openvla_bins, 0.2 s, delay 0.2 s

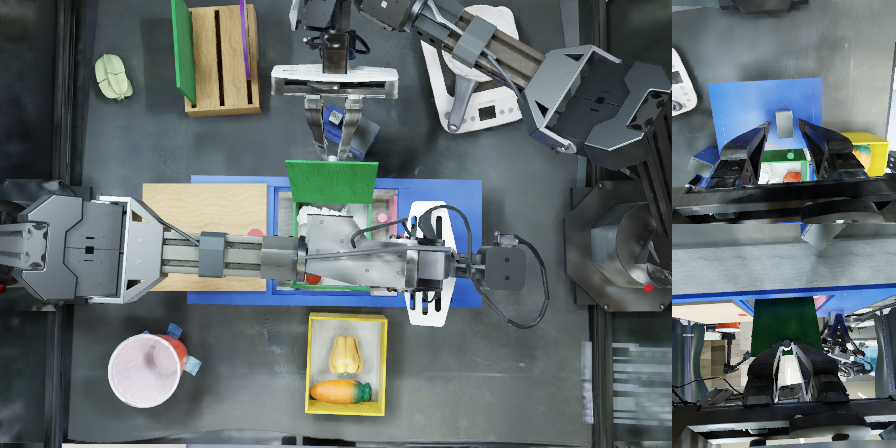R -5 -86 674, -3 85 52, 100 4 -1, 13. L 139 53 729, 36 6 93, -3 100 -5, 40. Camera 848, 1 -6 -100

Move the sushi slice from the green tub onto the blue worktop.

128 128 128 128 128 128 0 120 126 107 130 126 136 170
